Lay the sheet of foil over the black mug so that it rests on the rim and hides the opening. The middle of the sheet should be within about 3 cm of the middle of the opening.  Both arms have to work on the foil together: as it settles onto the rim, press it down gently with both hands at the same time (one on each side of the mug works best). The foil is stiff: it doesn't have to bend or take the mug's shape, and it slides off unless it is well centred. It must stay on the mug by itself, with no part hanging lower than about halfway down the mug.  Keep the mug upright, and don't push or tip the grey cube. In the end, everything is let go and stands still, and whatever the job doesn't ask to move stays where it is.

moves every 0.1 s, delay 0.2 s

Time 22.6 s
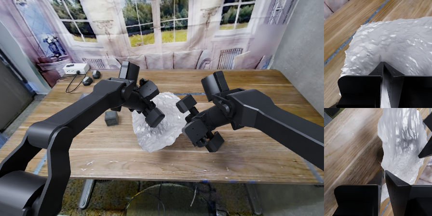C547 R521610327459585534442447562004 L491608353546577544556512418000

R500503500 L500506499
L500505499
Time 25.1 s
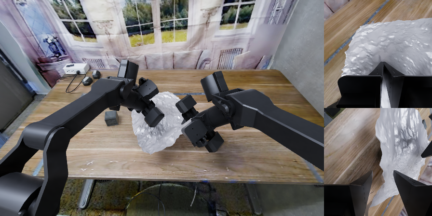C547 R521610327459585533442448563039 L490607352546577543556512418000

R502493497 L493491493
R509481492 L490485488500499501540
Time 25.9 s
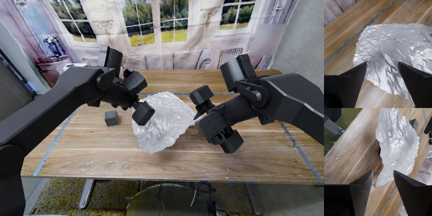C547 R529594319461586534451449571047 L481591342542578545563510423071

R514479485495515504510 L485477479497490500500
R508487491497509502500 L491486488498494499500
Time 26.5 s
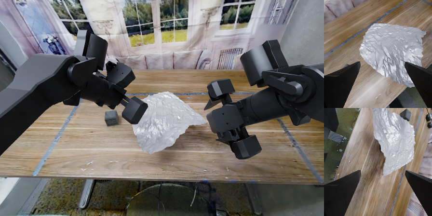C547 R535585313465586537469452582085 L475581334536579549574508433086

L499502500
hold
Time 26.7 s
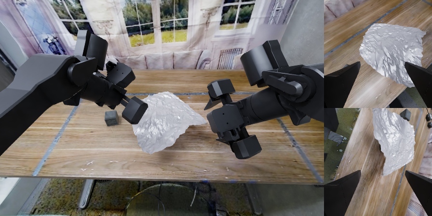C547 R535585313465586537469452582085 L475581334536579549574507433086

hold
hold
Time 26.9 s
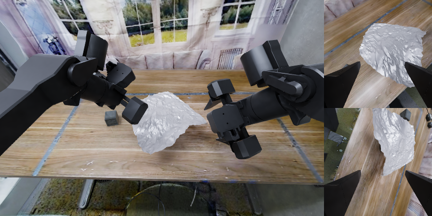C547 R535585313465586537469452582085 L475581334536580549574507433086

hold
hold
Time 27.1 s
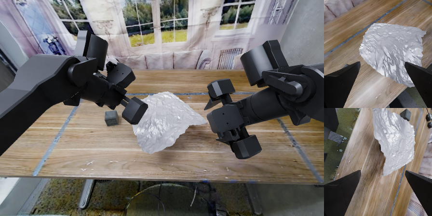C547 R535585313465586537469452582085 L475581334536580548574507433086

hold
hold
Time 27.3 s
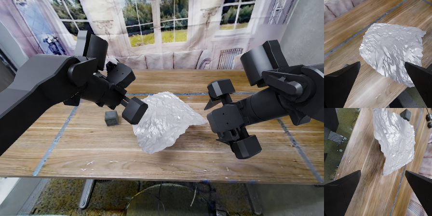C547 R535585313464586537469452582085 L475581334536580548574507433086

hold
hold
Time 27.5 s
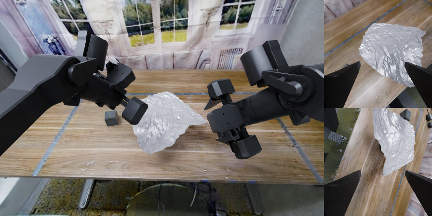C547 R535586313464586536469452582085 L475581334536580548574507433086

hold
hold
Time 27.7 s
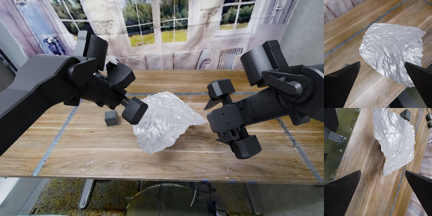C547 R535586313464586536469452582085 L475581334536580548574507433086

done
